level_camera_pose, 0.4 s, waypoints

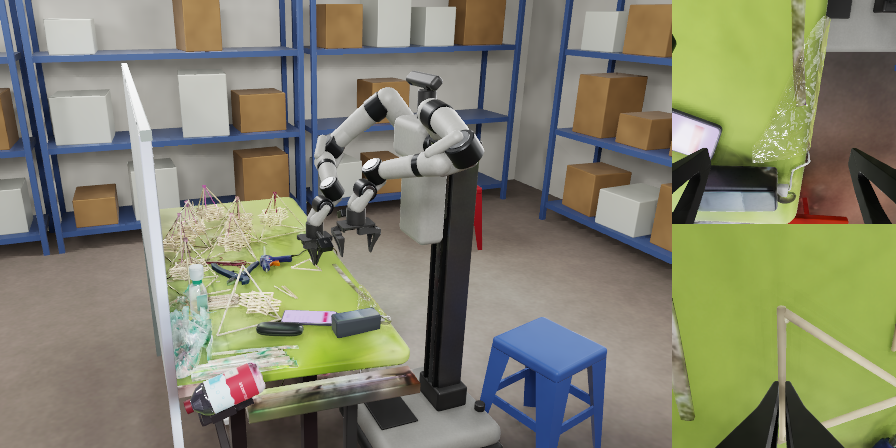R -69 776 1768, 0 100 -2, -92 -1 -40, 4. L 60 684 1640, 1 100 1, 94 -2 34, 89. Camera 849, 0 34 94, 100 0 0
R483694692500600498408499460004 L515671660501600501594498534089

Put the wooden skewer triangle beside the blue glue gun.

R474694730501600500408501461000 L514671660
